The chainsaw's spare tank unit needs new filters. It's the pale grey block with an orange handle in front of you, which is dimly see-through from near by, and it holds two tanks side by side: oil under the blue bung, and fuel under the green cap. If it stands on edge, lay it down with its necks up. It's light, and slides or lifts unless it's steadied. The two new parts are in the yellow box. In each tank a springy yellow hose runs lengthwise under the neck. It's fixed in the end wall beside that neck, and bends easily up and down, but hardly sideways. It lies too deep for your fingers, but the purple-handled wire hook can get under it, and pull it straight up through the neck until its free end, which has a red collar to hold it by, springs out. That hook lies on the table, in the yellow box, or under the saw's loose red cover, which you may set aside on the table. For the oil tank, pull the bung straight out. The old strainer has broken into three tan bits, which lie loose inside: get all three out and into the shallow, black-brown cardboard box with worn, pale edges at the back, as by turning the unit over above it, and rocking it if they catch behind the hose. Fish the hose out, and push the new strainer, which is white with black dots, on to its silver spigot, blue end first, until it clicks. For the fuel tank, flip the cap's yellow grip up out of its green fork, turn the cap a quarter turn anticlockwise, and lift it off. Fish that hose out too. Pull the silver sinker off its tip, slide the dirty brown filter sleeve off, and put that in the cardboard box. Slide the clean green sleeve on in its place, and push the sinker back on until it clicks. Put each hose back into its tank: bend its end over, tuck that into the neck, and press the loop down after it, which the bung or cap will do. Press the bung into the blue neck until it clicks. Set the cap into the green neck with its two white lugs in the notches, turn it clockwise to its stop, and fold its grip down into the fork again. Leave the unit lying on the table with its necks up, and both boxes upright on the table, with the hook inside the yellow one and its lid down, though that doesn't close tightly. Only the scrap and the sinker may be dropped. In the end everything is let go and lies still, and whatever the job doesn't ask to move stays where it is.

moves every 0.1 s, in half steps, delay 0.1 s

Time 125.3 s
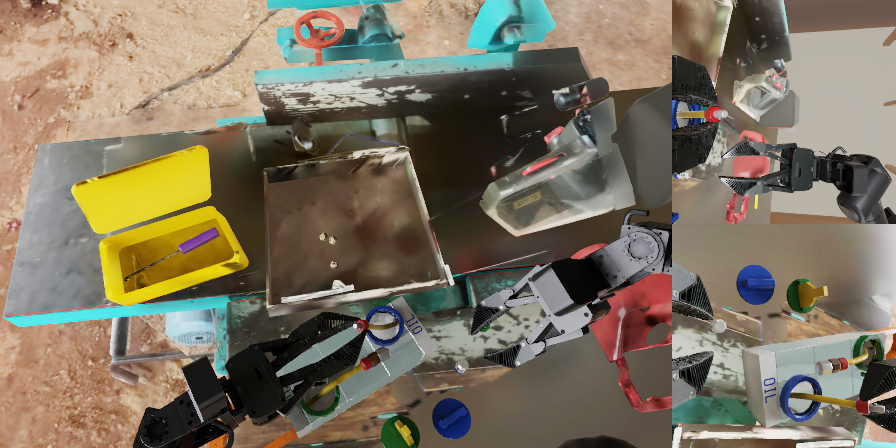C561 R549674296446582482463496593031e648582266 L508658299586506550551500414015e441646181

R507504494496506500500
hold
hold
hold
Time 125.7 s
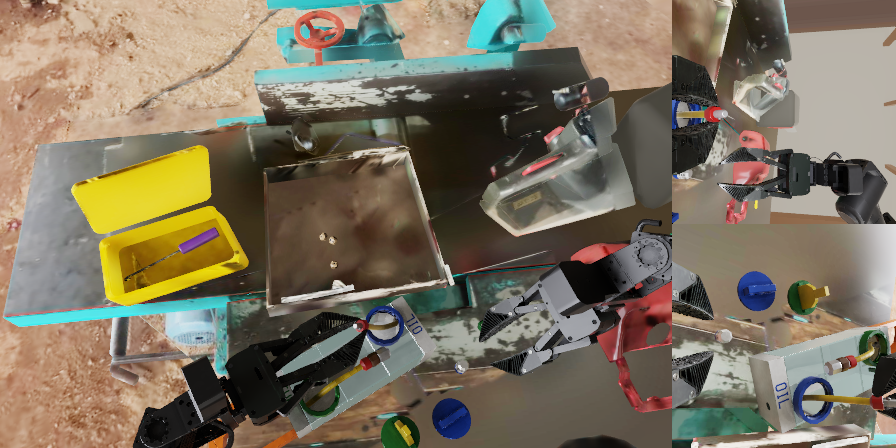C561 R551675295445582482468500595031e649582264 L508658299586506550551500414015e441646181

hold
R494512498
R489524496
R482534491
R478538489
R481534488
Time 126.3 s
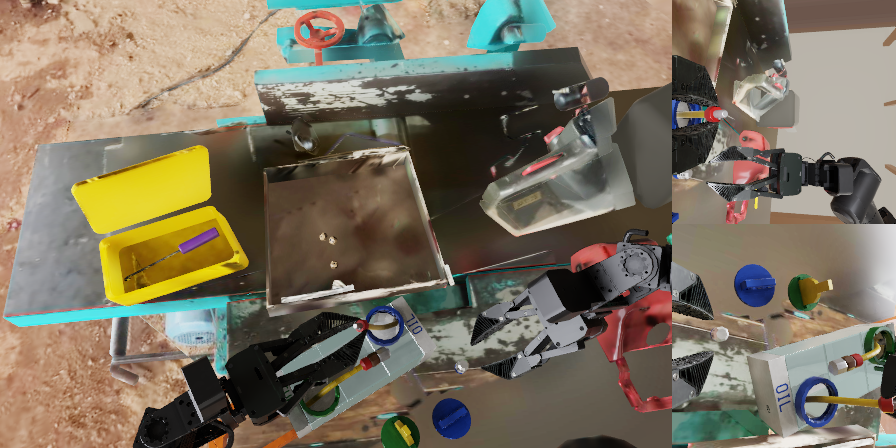C561 R548680294445582483469499595031e648583268 L508658299586506550551500414015e441646181

R483528489
R488520493
R490516494
R495510496
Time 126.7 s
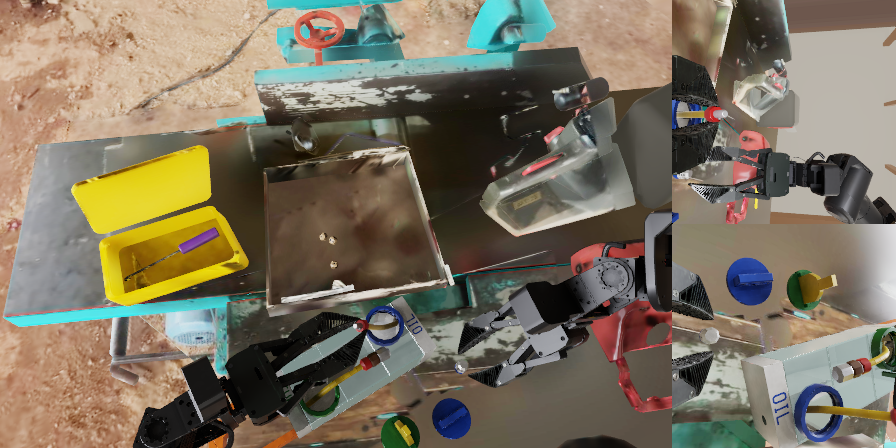C561 R545685293445582482469500595031e646583274 L508658299586506550551500414015e441646181

R499504497
hold
hold
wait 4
R500500500501498498468
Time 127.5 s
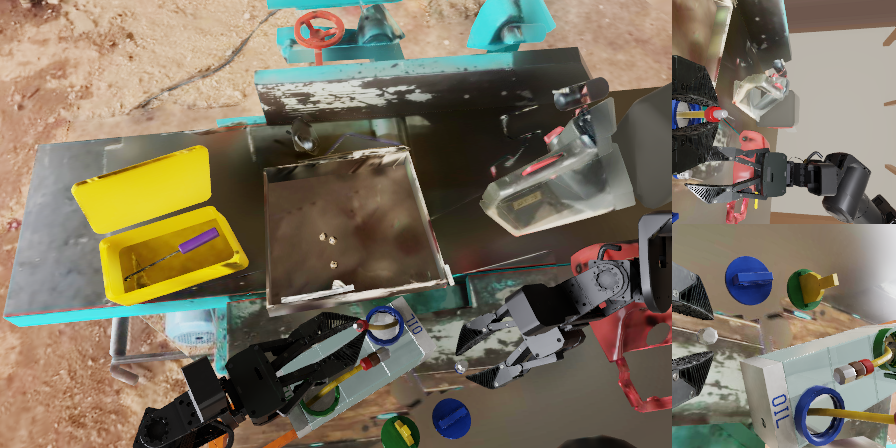C561 R544686293445582482469500595031e645584275 L508658299586506550551500414015e441646181

R500500500501498498469
R497498501500500500478
R497498501502500501484
R497498501502500501484
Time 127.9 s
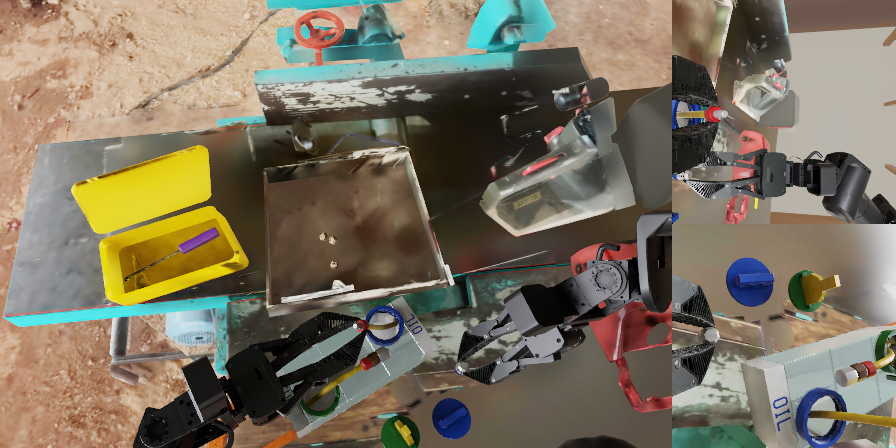C561 R545686292446582481468501595016e645584275 L508658299586506550551500414015e441646181

R498498499500500500484
hold
hold
hold
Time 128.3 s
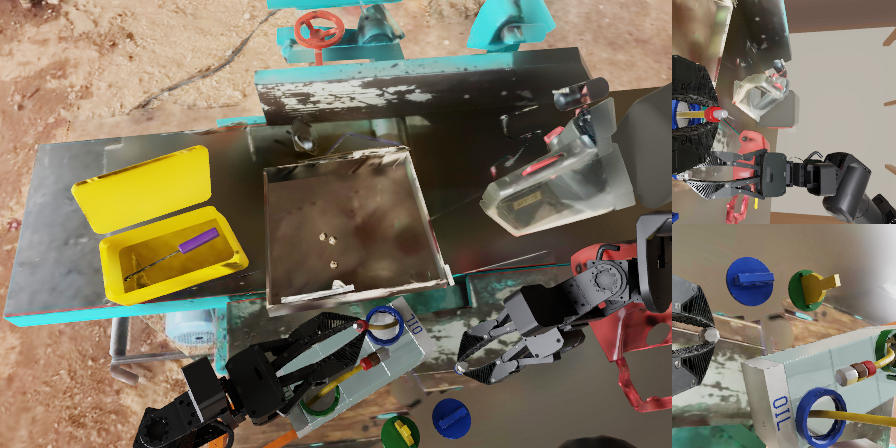C561 R545686292446582482468500595016e645584275 L508658299586506550551500414015e441646181

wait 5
R504484501
R506468502
R507444509
R509428510
R476416516507496494490
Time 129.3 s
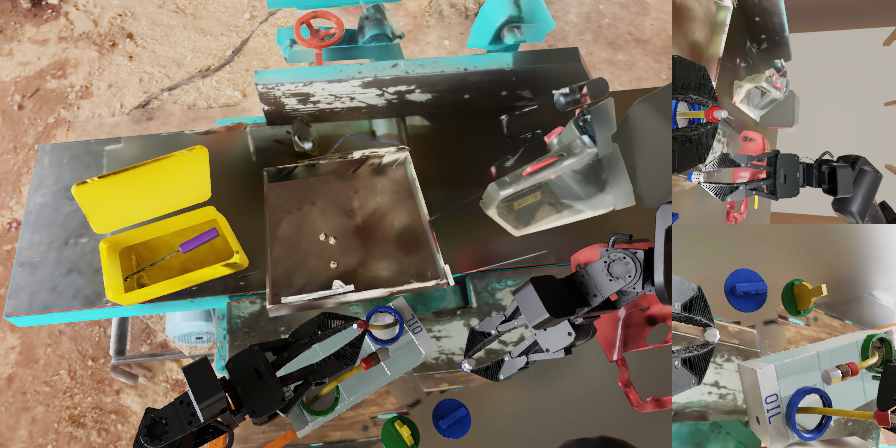C561 R546678292447582480467502595016e646583272 L508658299586506550551500414015e441646181

R447412520510492487490
R415406520515484484490
R402410524516482482490
R398410524516478481490
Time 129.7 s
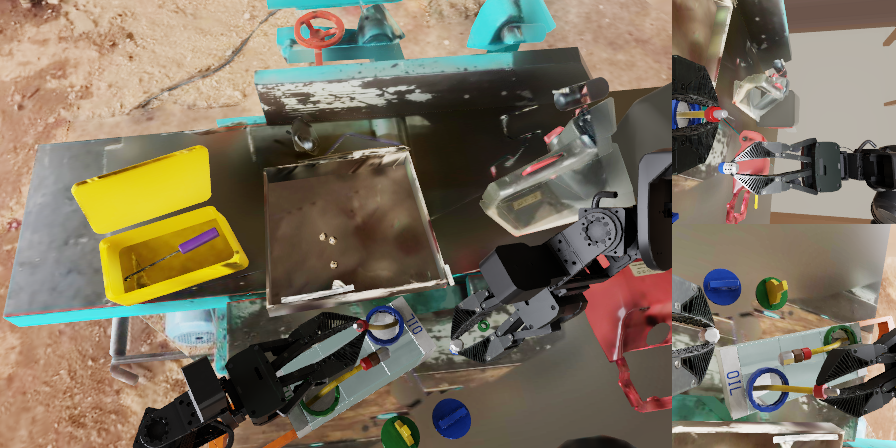C561 R538664294455587481466502594016e642581281 L508658299586506550551500414015e441646181

R398410529517480479490
R395410525517480479490
R394410523516482481490
R418458513511488487490
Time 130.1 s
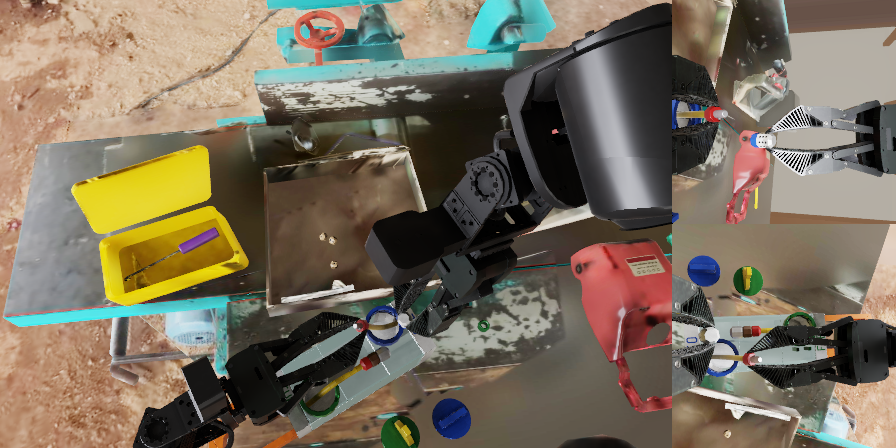C561 R520647298472595484455502589016e612565308 L508658299586506550551500414015e441646181

R441506502507492494490
R476520495
R495512496
R501504503
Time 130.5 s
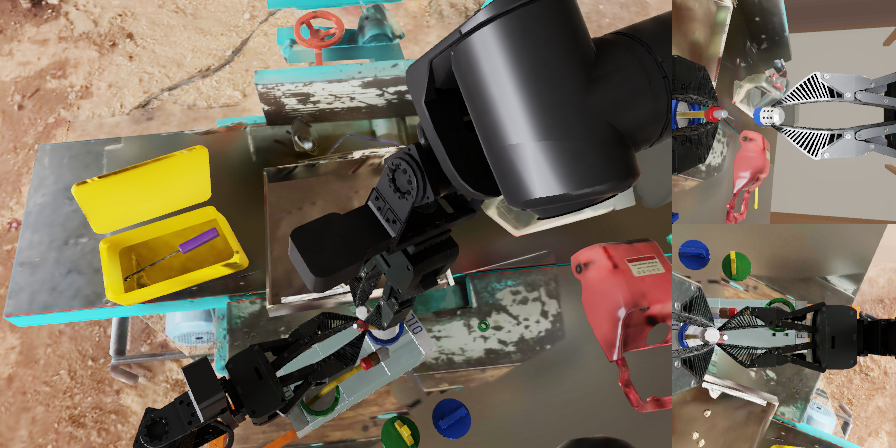C561 R508643299479597488449500586016e593558314 L508658299586506550551500414015e441646181

R501502503
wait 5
R496508500502502494490
R490512498506502490490
R480516490509498482490
R474518485513498477490
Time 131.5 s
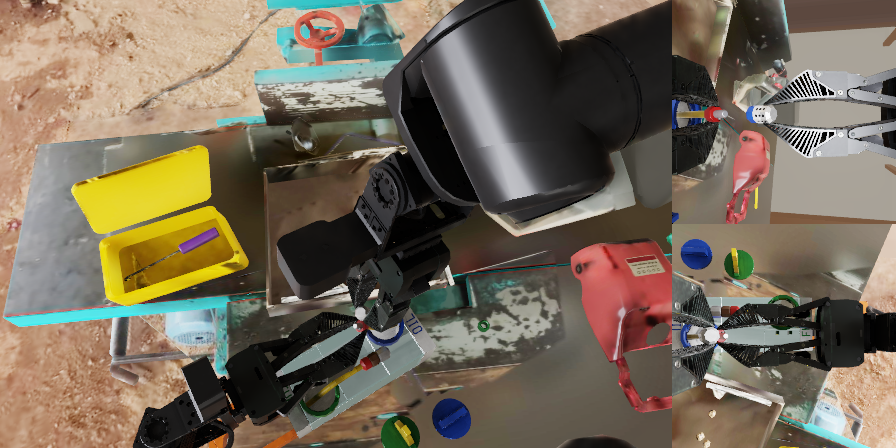C561 R507645299485598491451500587016e587557315 L508658299586506550551500414015e441646181

R474520485513498479490e393458488
R478520489509496482490e412454478
R495516507508498490490
R502514507
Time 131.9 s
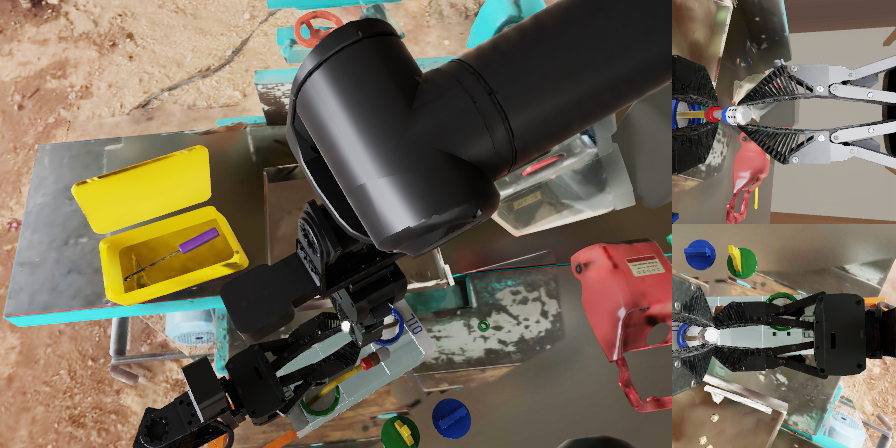C561 R503649297498600498450501587016e569551313 L508658299586506550551500414015e441646181

R509514504
R511516504e507484494
R512516507e507482494
R514514508
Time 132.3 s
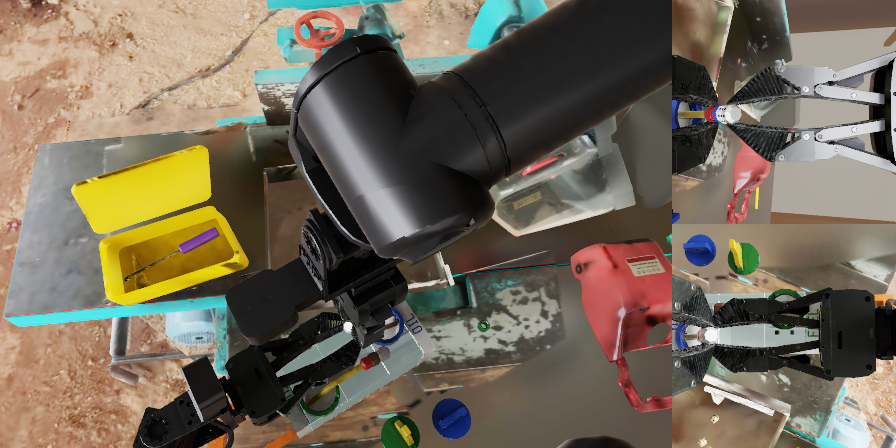C561 R504652297498600498450501587016e569550313 L508658299586506551551500414015e441646181

R516516508 L502496501
R517518507
R517514507 L500496500
R515510506e499492497 L500492500
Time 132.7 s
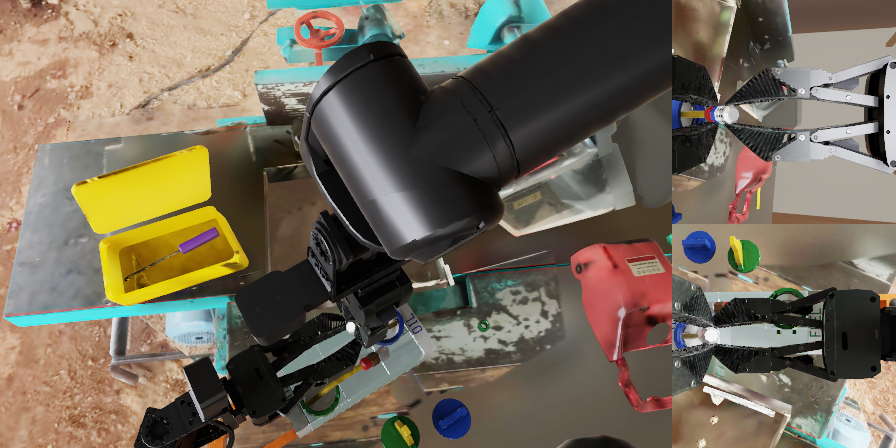C561 R505654298496600498450500586016e570550313 L508659299586507551551499414015e441646181

R510506506e494486493 L500490500
R509502506 L500488500
R509502506 L500488500
R509502506 L500490500
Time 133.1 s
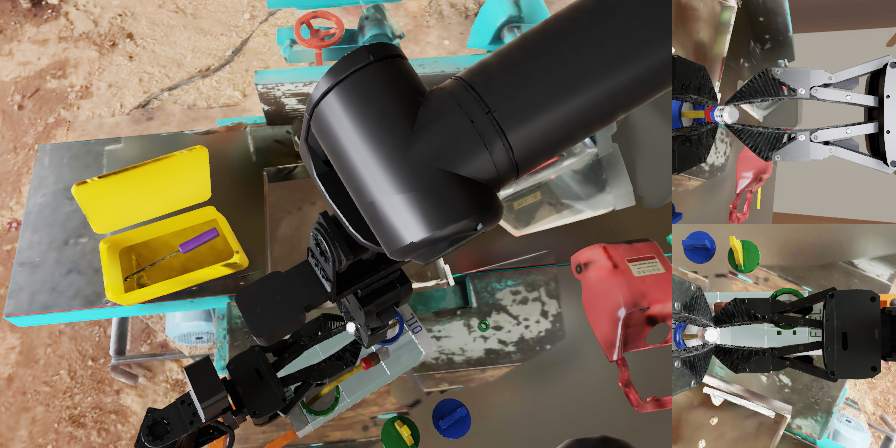C561 R505654298497600498450500586016e570548312 L508659299586507551551499414015e441646181

R509504506 L500490500
R509504506 L500492500
R509504506 L500492500
R509504506 L500492500
R509504506 L500492500
R509504506 L500492500
R509504506501500496514 L500492500
R509504506501500496513 L500492500
R507498505501500498511 L500494500
R500488500500500500505 L500510500
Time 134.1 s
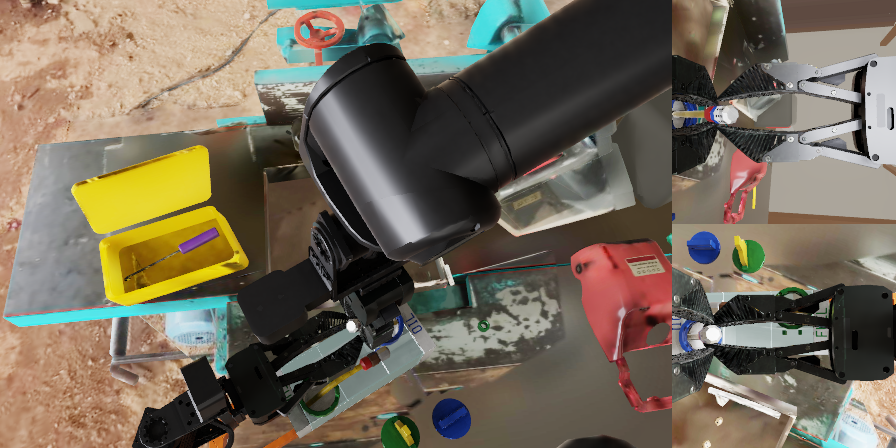C561 R507654298499600498450501587026e571548312 L509657299586505550550500414015e441646181

R503482503495500513500 L500510500
R505478504488500525500 L500508500
R512490507479502537500 L500506500
R516500508473500545500 L500504500
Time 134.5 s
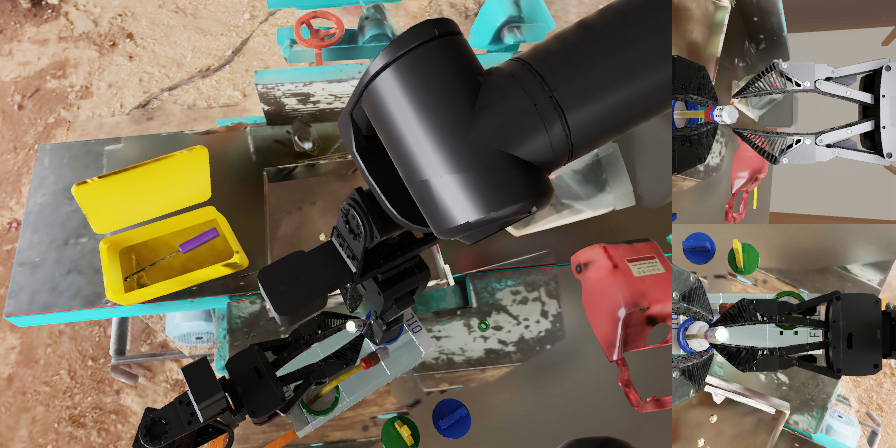C561 R506651299486599492449500586029e583551312 L508657299586505550551500414015e441646181

R528510507468502548500 L500504500
R528512505468504548500 L500504500
R529514507468504548500
R528514507468504548500
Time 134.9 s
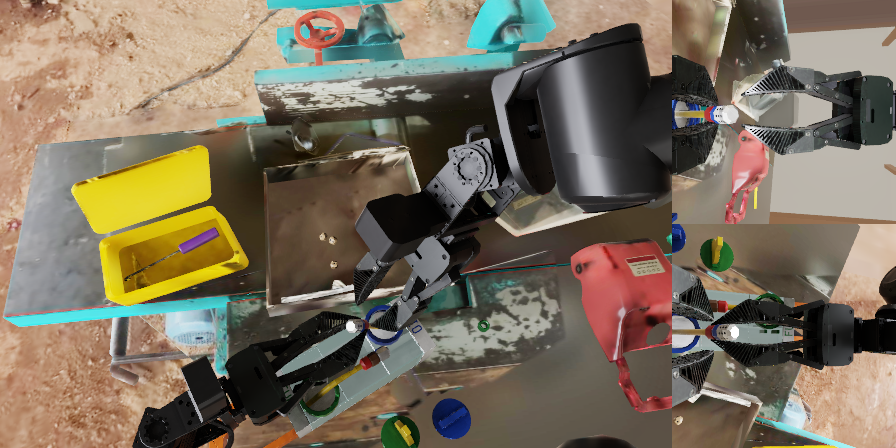C561 R509651300454584473447499585029e615566306 L508658299586505550551500414015e441646181

R530516512467506545500
R530518512468504543500
R525520512475504535500
R522520509482502525500
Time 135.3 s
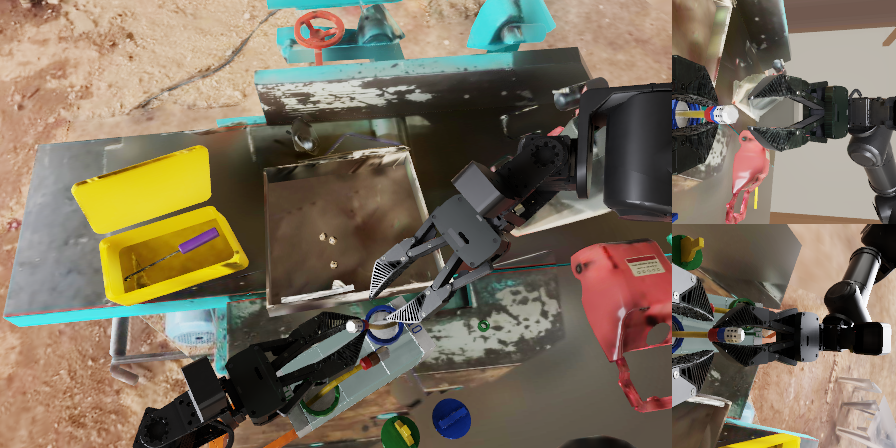C561 R512651302429556458448498585029e630579297 L508658299586506550551500414015e441646181

R513514501489500513500
R507512498
R500502496
hold
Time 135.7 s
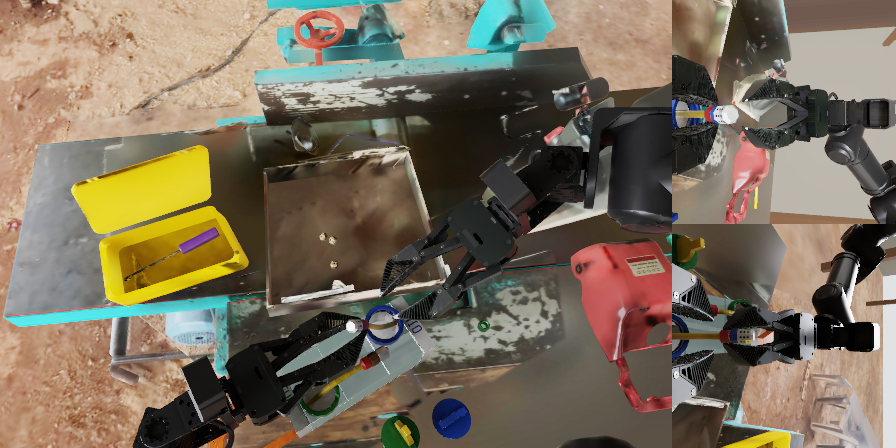C561 R515653303424547455449500586029e630581296 L508658299586506550551500414015e441646181

hold
L500500500500500500540
L500500500500500500540
R495504496 L490500494500500500540
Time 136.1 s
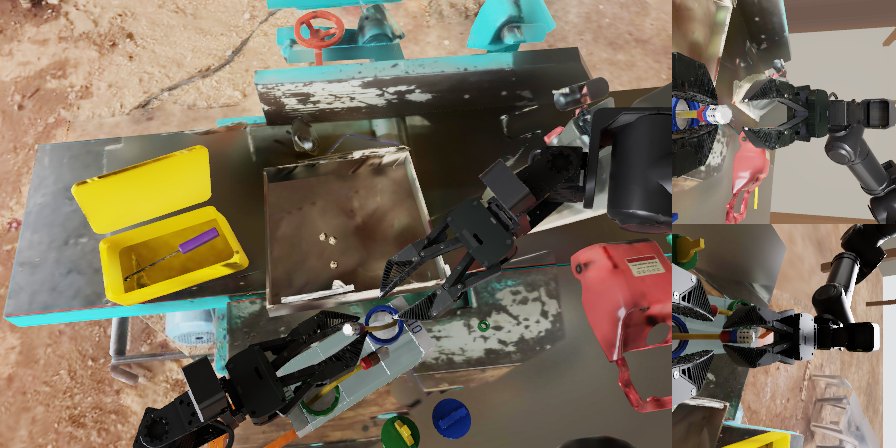C561 R514653303424547455449500586029e630581297 L508658299586506550551500414028e440646181

R491510494 L481498488500500500540
R487518490 L461502474496500505540
R484522487 L446504462494500510535
R482524484 L428520448484498528522
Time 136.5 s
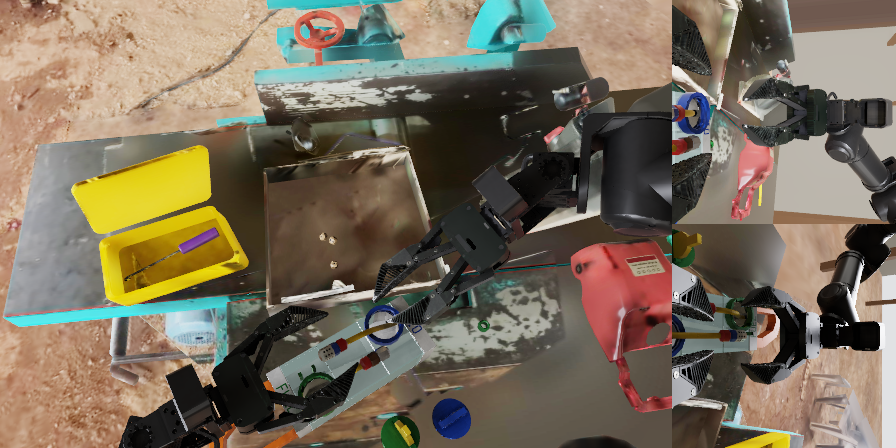C561 R512655302424547455449500586029e628582298 L503658296586509550551500414078e437642177

R482524486 L424532436475498542510
R484524487 L422530430473500547500
R484524487 L426530432473502547500
R485520488 L440522446481502538500
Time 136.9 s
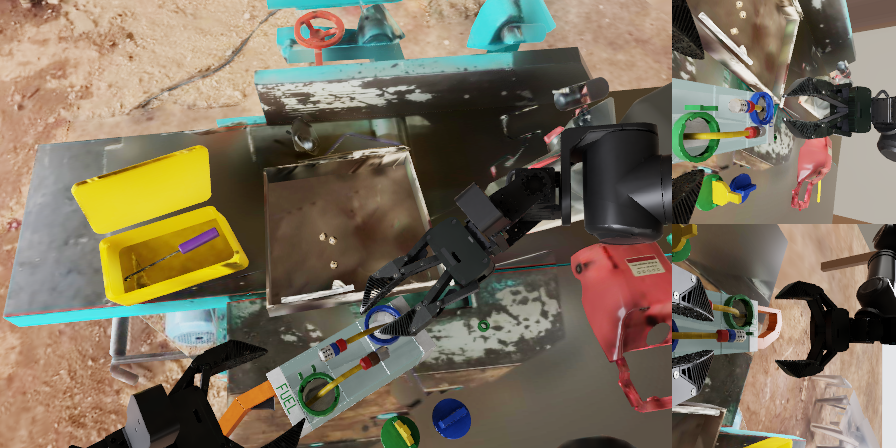C561 R508660300424547455449500586029e625583301 L487666283578542547552499415094e423628169

R489516489 L453514460486502529500
R496510494 L477508478492500516500
R499506497 L493498495
L501496498
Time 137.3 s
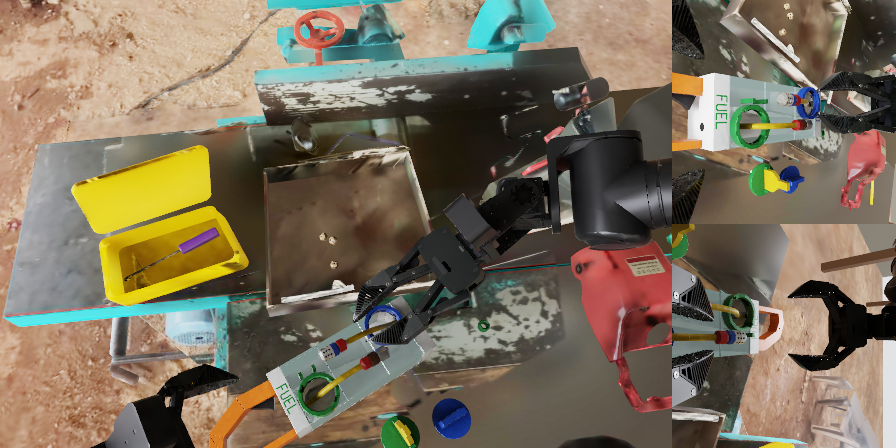C561 R507662298424547455449500586029e622584303 L479669276569559542552500414094e417619166

hold
hold
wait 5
R495504496 L515512510501502496500
R490508494 L529522518
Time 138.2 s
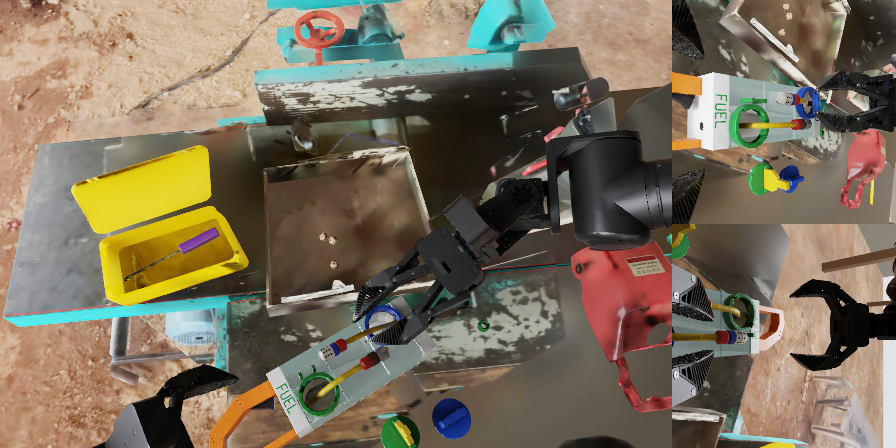C561 R506662298424547455449500586029e622584303 L480669276569559542551500414094e417620167

R485512490 L547538527503502493500
R480516490 L556544537506502491500
R479514487498500499500 L555544530503500493500
R481512488 L544532526502500494500
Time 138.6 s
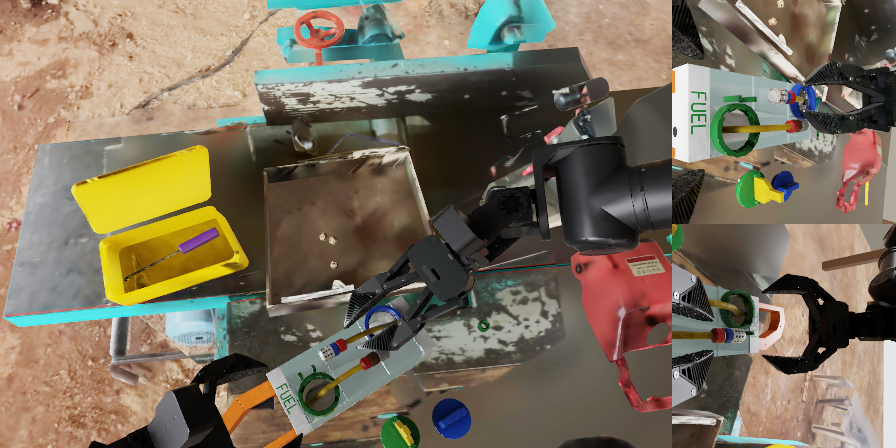C561 R503665296424547455449500586029e619585305 L489676282572554543551500414094e422629172

R485510490 L537528521502500494500
R486508492 L535528520502500494500
R488504493 L528522516
R489502496 L521518513501500498500
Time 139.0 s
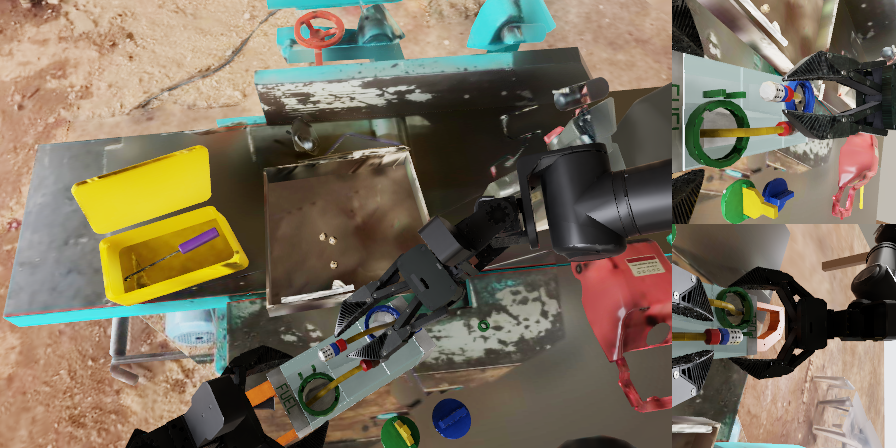C561 R500667294424547455449500586029e616586307 L496682286574551543551500414094e427635175

R493500497 L510510508
L503504503
hold
hold
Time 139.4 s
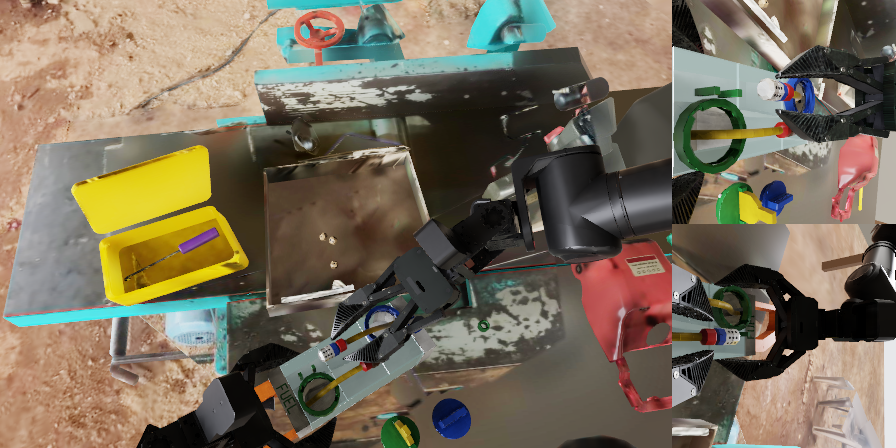C561 R499668294424547455449501586029e615586308 L498683287575550544551500414094e429637177

hold
R500498500500502500471 L500502500500500500460
R500500500500502500471 L500502500500500500460
R500498500500500500480 L500502500500502500460
R500500500500500500486 L501502498500502500460
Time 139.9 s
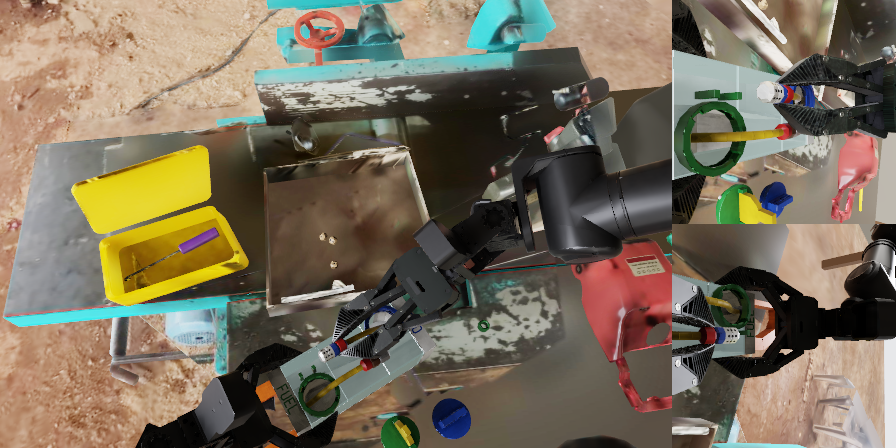C561 R499668294424547455449501586015e615586308 L498683288575550544551500414086e429637177

R500500500502500501486 L501502498500500500460
R500498500502500501486 L501502498500500500460
hold
hold
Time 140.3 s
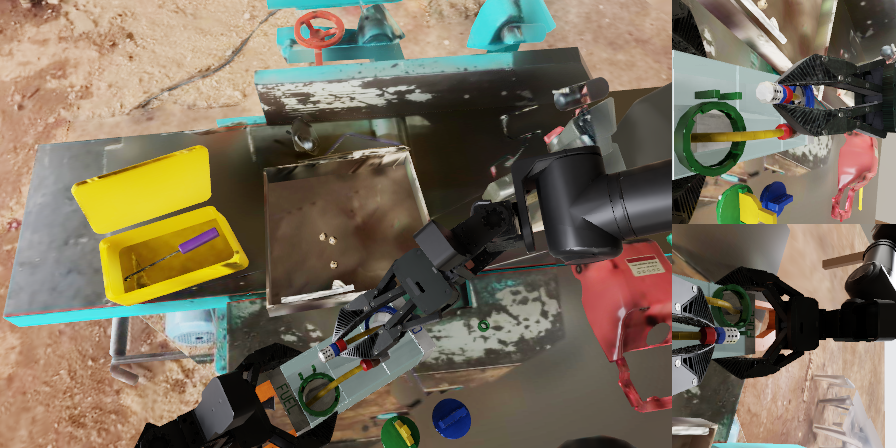C561 R499668294424547455449500586015e615586308 L498683288575550544550500414086e429637177

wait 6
R507494505504500491490
R513488510509500482490
R524474516517500474490
R529468520521500468490
R529470520524498462490
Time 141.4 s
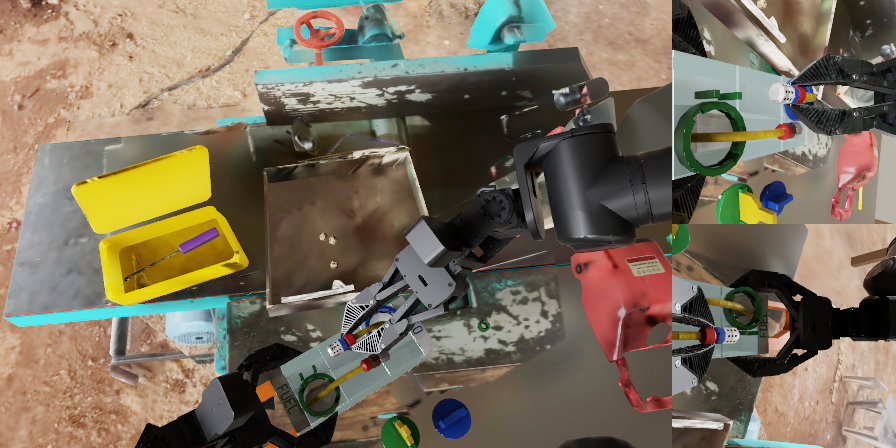C561 R503666296433562460450501587015e618579306 L498683288575550544550500414086e429637177

R527478519527498459490
R526484517528496457490
R522488515528496457490
R520492514528496455490
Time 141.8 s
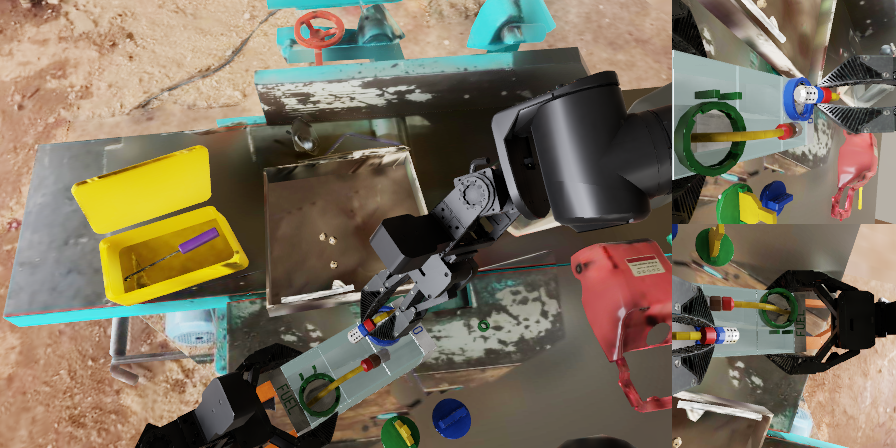C561 R510663300456586474451501587015e612568308 L498683288575550544550500413086e429637177

R521496513528496455490
R519498512528494455490
R518502514528496455490
R512508509525496458490
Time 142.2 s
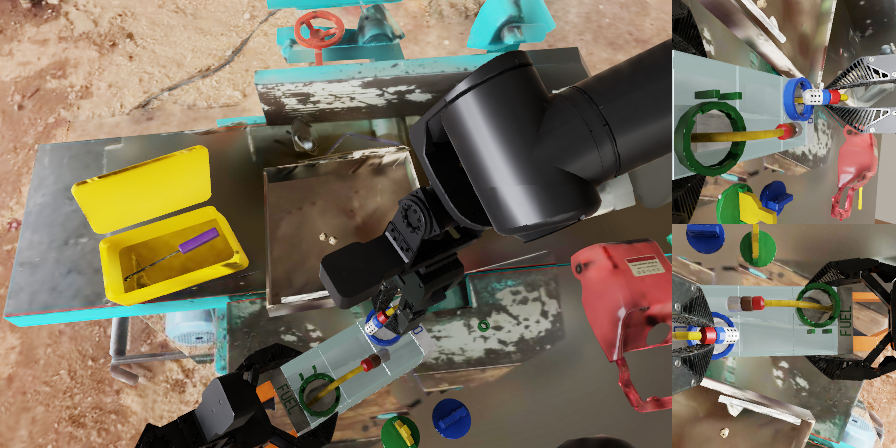C561 R516663304487599492450500587015e591556313 L498683288575550544550500413086e429637177

R506512507522496461490
R499518502518498471490
R494520500513498477490
R494522500508498486490
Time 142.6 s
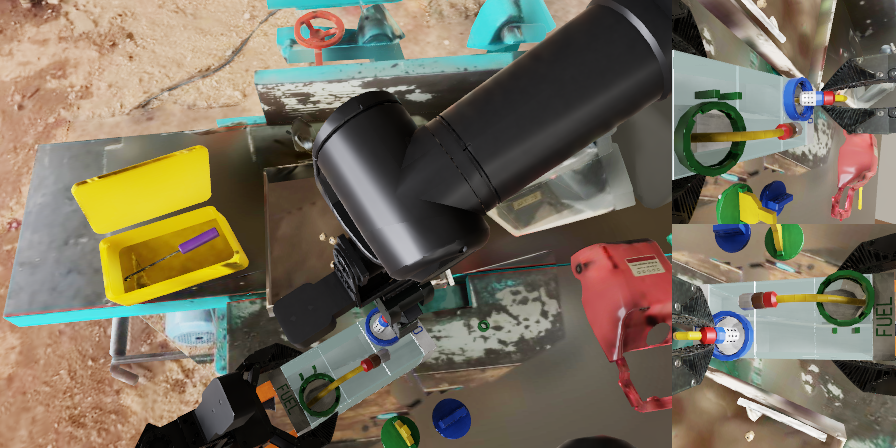C561 R518666305511599506450500587015e567552313 L498683288575550544550500413086e429637177

R492520499504498495490
R496518500e479496494
R494514500e483494493
R496506500
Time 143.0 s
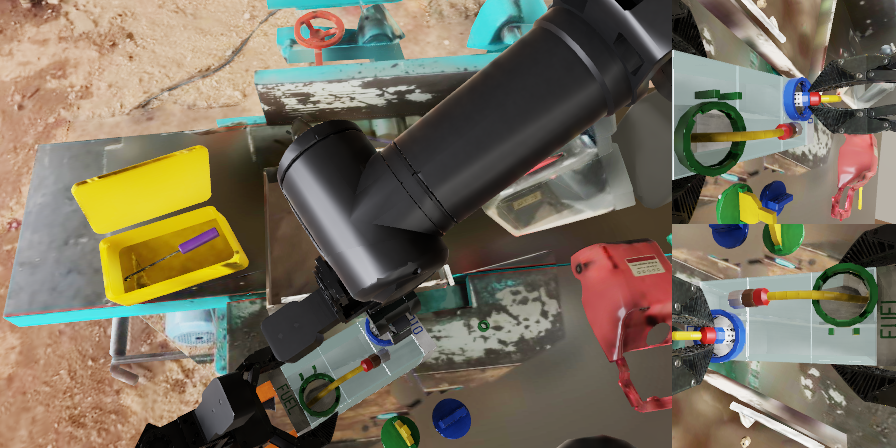C561 R517669304515598509449500586015e559553312 L498683288575550544550500413086e429637177

R496502500
R496502500
R496502500
R496502500
R496502500
R496502500
R496500500
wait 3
R497500501500500500514
R497500501500500500507
R500498500500500500505
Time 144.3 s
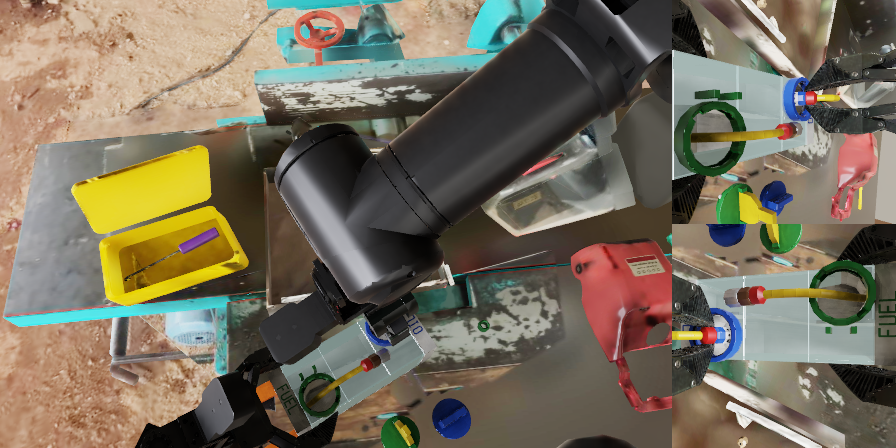C561 R516670304515599509449500586019e558553312 L498683288575550544550500414086e429637177

hold
hold
hold
hold
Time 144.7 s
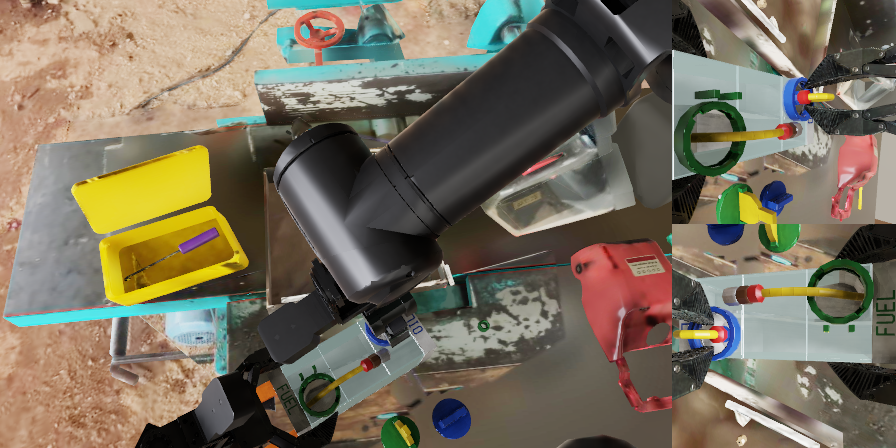C561 R516670304515599509449500586021e558553312 L498683288575550544550500414086e429637177

R504500500
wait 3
R503484499501500498512
R503468499501500498512
R497444501500500500510
R497430501
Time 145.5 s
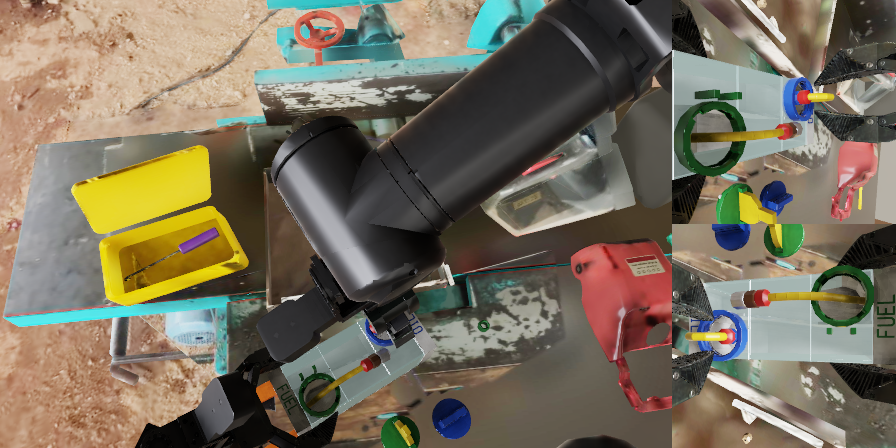C561 R517665304516598508449501586031e559550311 L498683288575550544550500414086e429637177

R505418493498500510500
R516412481494500515500e582434477
R543448457487502527500e639468491
R534482475494502521500
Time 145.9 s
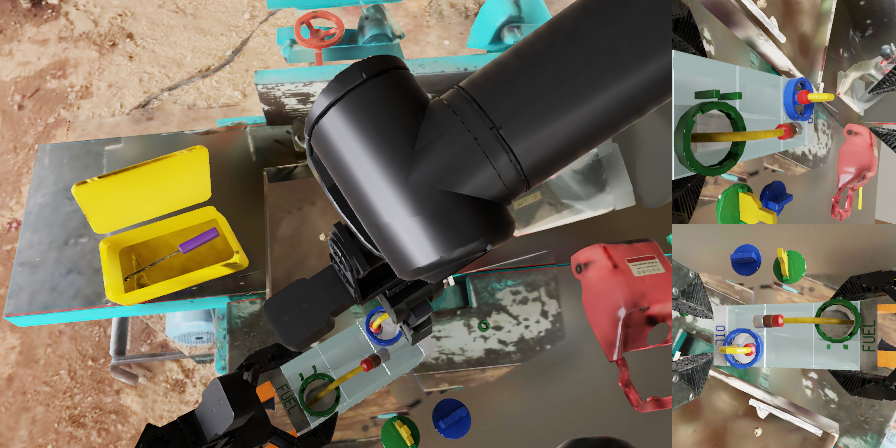C561 R519651300508600504449501586034e570541308 L498683288575550544550500414086e429637177

R520498487495502507500
hold
hold
hold
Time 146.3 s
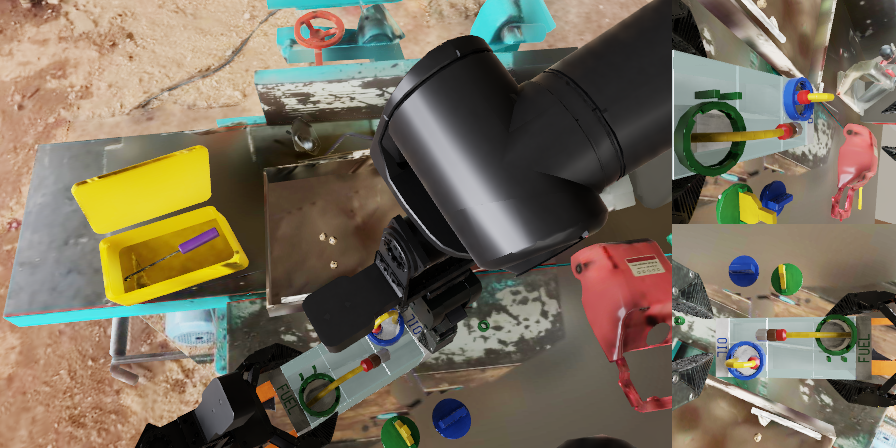C561 R523650297502600502450500586034e581541309 L498683288575550544550500414086e429637177

Re505526515
Re509554527
R498504495e508570533
R496506494
R498506495
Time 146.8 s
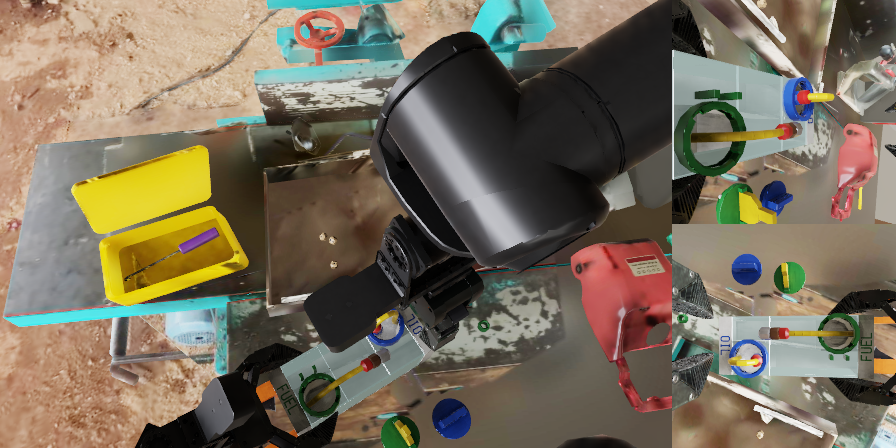C561 R523649298503600503449499586034e582548312 L498683288575550544550500414086e429637177

R500502500
hold
hold
R516502482493502508500
R530504467489502517500
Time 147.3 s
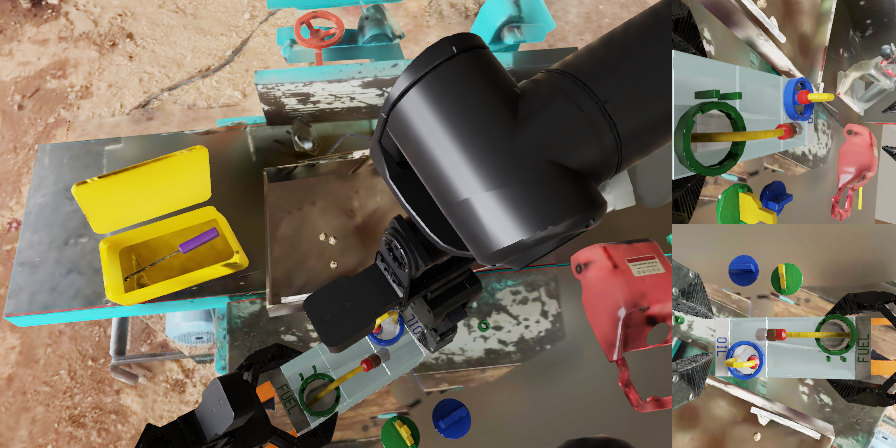C561 R523650297501600501449500586034e585552313 L498683288575550544550500414086e429637177

R550540451483502528500
R560574440480502533500e674588463
R577594425475504531500e693610426
R577594421475504531500
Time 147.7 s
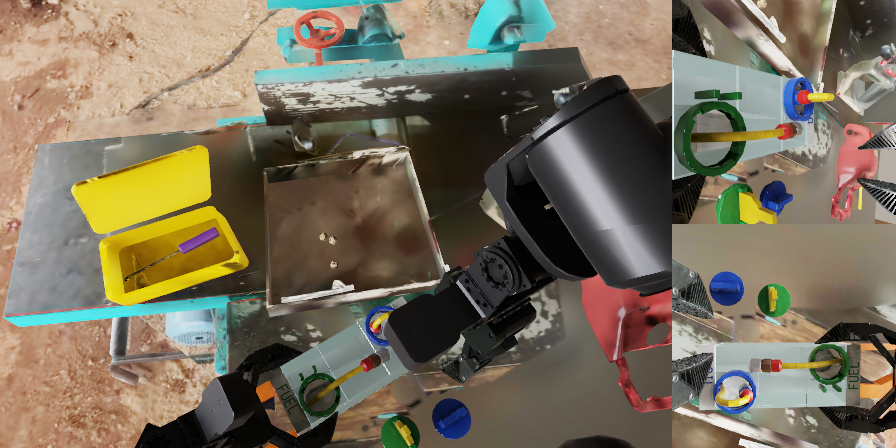C561 R531659289480598491449497586034e611564307 L498683288575550544550500414086e429637177

R566578427477506525500
R554564433479506522500e629590343
R536540452485506511500e574550396
R523520470489506500500
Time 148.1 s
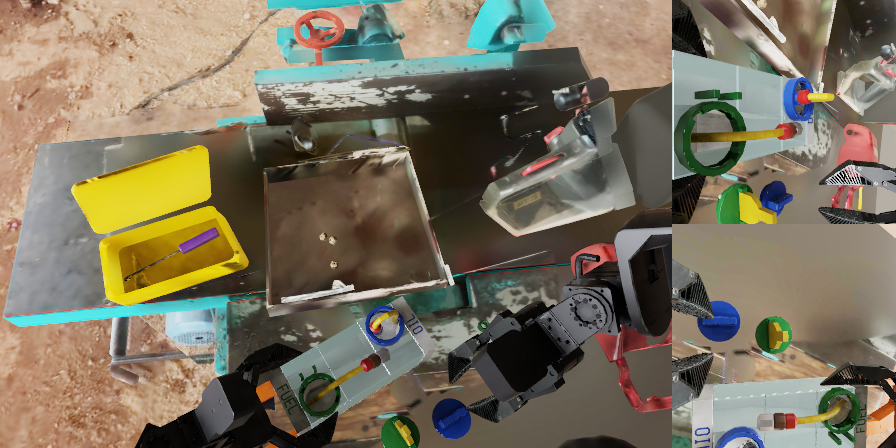C561 R540672279464591481450498586034e639582285 L498683288575550544550500414086e429637177

R503502493
hold
hold
hold
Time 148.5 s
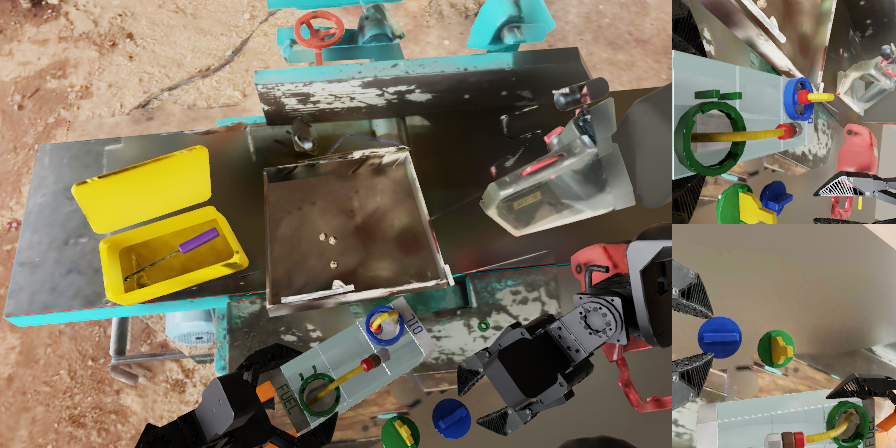C561 R542673276463591479451500587034e642584281 L498683288575550544550500414086e429637177

R496512499500498500500
R490526498
R488538491500496500500
R488542487498494499500
R491538486
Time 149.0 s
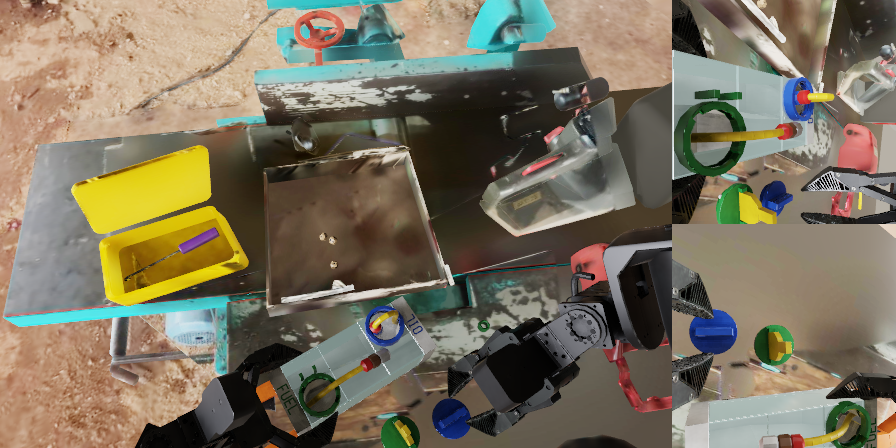C561 R539678276462590479450499586034e638583287 L498683288575550544550500414086e429637177

R494534489
R496526490
R497520490
R498510493
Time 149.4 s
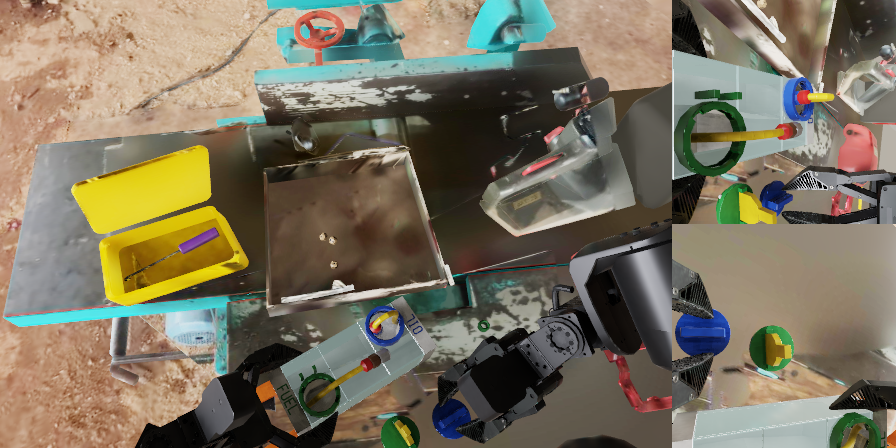C561 R537683275463590478449500586034e633582293 L498683288575550544550500414086e429637177

R502504494
hold
hold
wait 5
R500500500500500500466
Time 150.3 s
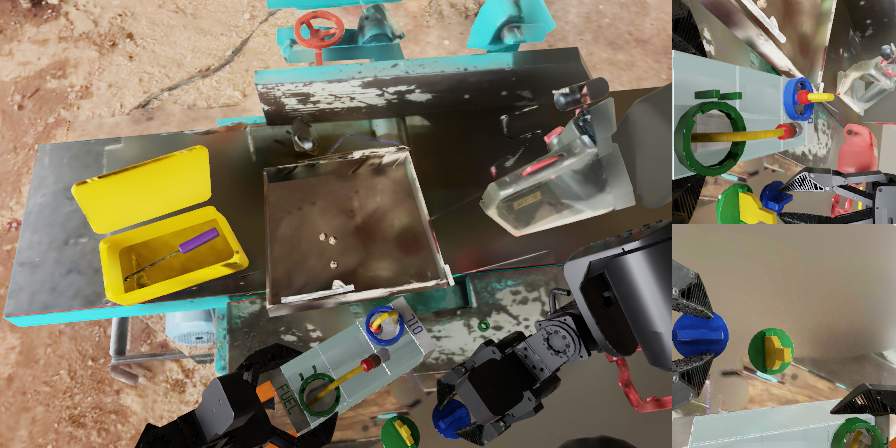C561 R537684274463590478449500586034e632582294 L498683288575550544550500414086e429637177

R500500500500500500466
R500500500500500500476
R500500500500500500490
R500500500500500500490
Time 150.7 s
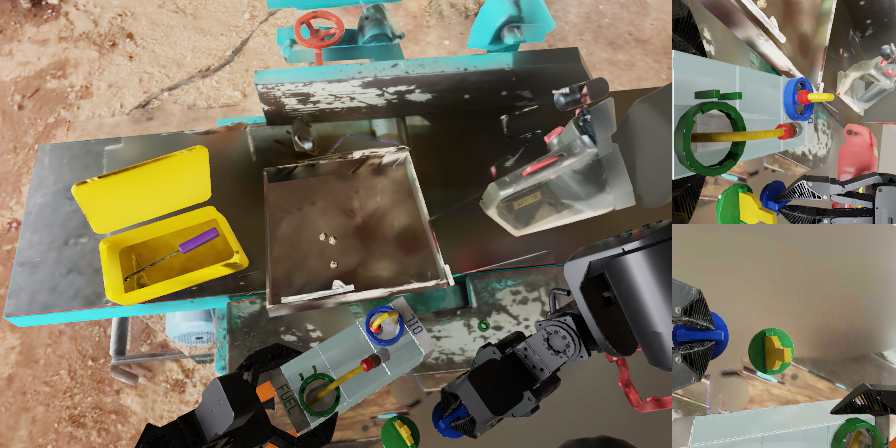C561 R538684274463590478449500586011e632582294 L498683288575550544550500414086e429637177

R500500500500500500490
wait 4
R500482500
R498462499
R489426522
R487402544
R480388567507500505490
